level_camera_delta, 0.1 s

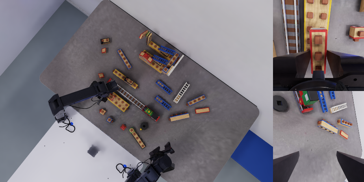R 154 1343 -150, 34 76 55, 69 -60 40, 76. L -201 1432 166, -1 100 -1, -56 -1 -83, 31. Camera 1526, -1 99 13, 100 1 0

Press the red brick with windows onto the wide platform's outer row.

R500500500500500500501 L500498492500506499469
